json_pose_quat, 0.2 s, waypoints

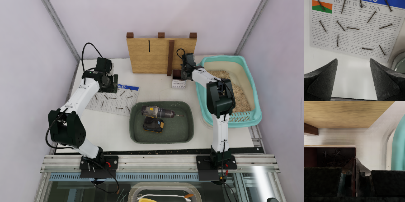R 537 -193 66, 69 -4 -73, -5 -100 1, 3. L 360 268 168, 51 10 -85, 0 -99 -12, 63. Camera -177 -3 949, 51 3 -86, 0 -100 -3
{"right": {"position": [0.537, -0.193, 0.066], "rotation": [0.014, 0.929, -0.023, 0.370], "gripper": 0.003}, "left": {"position": [0.360, 0.268, 0.168], "rotation": [0.057, -0.963, 0.017, -0.264], "gripper": 0.063}}

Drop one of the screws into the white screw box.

{"right": {"position": [0.531, -0.191, 0.100], "rotation": [0.008, 0.929, -0.016, 0.369], "gripper": 0.000}, "left": {"position": [0.389, 0.246, 0.154], "rotation": [0.043, -0.967, -0.067, -0.242], "gripper": 0.054}}
